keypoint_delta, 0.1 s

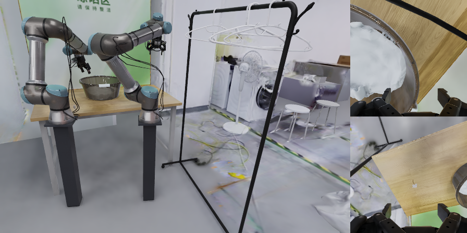R -146 170 1735, -7 87 48, -99 -1 -14, 88. L -804 398 1928, 18 94 29, -85 0 52, 88. Camera 1304, 2 38 93, 100 -6 0

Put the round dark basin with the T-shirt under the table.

L498506505502501500501501498
